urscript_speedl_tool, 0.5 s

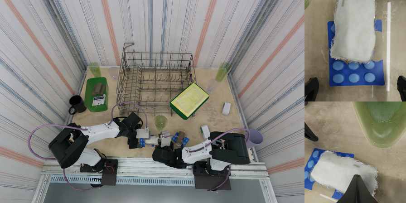R 35 912 306, -35 57 74, 94 22 27, 0. L -71 923 318, 42 91 0, 2 -1 -100, 90. Camera 952, 0 84 54, 100 0 0

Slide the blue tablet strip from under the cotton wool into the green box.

speedl(in_tool([-0.028, 0.009, 0.019, 0.00, 0.01, 0.00]), a=5) # right
rq_move(255) # right
speedl(in_tool([-0.012, 0.000, 0.024, 0.00, 0.00, 0.00]), a=5) # left
rq_move(0) # left
